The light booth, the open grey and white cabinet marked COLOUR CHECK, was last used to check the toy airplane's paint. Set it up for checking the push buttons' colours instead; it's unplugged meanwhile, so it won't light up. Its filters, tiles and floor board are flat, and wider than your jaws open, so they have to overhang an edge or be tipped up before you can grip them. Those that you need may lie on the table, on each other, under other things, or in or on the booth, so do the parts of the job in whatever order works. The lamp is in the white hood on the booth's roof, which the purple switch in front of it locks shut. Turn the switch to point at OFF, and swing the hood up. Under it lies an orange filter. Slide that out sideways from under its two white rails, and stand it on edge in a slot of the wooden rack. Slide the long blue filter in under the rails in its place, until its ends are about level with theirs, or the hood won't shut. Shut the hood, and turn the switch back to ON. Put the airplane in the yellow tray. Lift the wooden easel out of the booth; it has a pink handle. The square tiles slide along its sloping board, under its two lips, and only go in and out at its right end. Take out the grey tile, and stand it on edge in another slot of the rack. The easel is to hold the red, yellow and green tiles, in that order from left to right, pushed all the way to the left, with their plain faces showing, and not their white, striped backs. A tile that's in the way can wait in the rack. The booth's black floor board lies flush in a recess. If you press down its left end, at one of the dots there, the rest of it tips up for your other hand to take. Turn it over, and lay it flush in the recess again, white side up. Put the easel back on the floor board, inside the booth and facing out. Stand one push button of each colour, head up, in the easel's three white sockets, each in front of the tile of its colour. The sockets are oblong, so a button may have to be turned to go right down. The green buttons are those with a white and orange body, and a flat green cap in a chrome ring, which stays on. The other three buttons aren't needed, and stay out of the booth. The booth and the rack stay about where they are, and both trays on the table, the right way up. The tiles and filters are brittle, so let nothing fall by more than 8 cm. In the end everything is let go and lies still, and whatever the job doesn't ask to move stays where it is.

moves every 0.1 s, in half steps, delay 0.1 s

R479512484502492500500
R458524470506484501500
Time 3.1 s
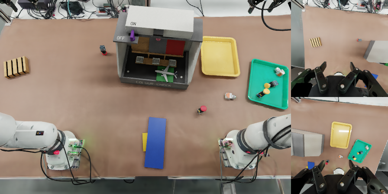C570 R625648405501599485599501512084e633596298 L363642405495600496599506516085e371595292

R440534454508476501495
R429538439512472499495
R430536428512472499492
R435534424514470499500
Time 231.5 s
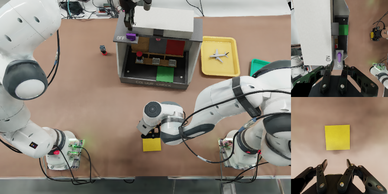C570 R505753295500600500400500494070e591606288 L480654394498600500489500401032e402610312

L501518494
L501510492
L499504492
L499500490
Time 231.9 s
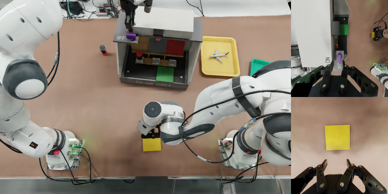C570 R505753295500600500400500494070e591606288 L480656394498600500489499401032e401609312

L499500492
L499500490
L497502490
L497504488
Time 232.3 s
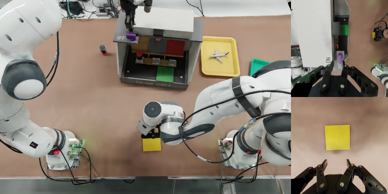C570 R505753295500600500400500494070e591606288 L480655394499600501489501401032e401609311

L499504490
L501504492
L502504498
L504502500
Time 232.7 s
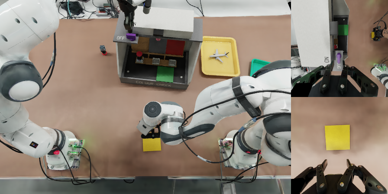C570 R505753295500600500400500494070e591606288 L479656393499600500489500401032e399607310

L504500502
L504498502
L504498502
L504498504
L504498504
L504498504
L504498504
L504498502
L504500502
hold
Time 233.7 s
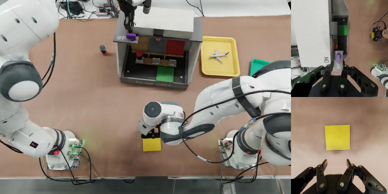C570 R505753295500600500400500494070e591606288 L480655393500600500489500401032e399607310

L502502502
hold
hold
hold
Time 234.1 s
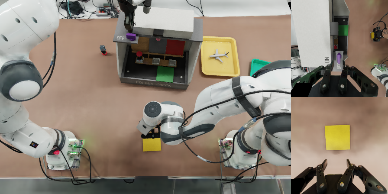C570 R505753295500600500400500494070e591606288 L480656393500600500489500401032e400608310

hold
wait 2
L498522498
L498538498
L496546500
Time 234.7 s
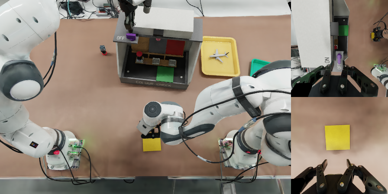C570 R505753295500600500400500494070e591606288 L480657393499600500489500401032e400608310

L496550500
L494546501
L492540501504498498500
L490530501
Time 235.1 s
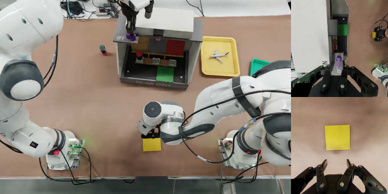C570 R505753295500600500400500494070e591606288 L481664394499600499488499401032e400608311

L486524499
L484520497
L482520496
L482520496
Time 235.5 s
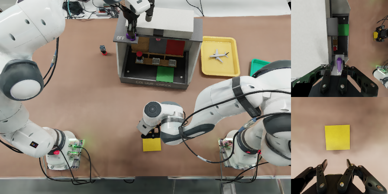C570 R505753295500600500400500494070e591606288 L482667394499600499488499401032e400608311

L482518496
L482512498
L482508498
L482504498
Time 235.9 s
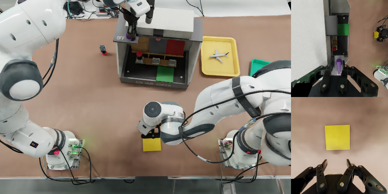C570 R505753295500600500400500494070e591606288 L482669393499600499488499401032e399608310

L482502498
L484502499
L484502499
L484502499
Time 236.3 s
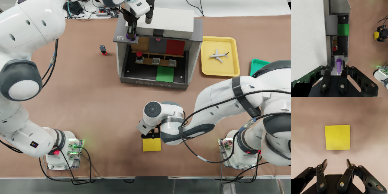C570 R506753295500600500400500494070e591606288 L481668394500600501488501401032e398607309

L484504497
L488508497
L496510496
L503508494
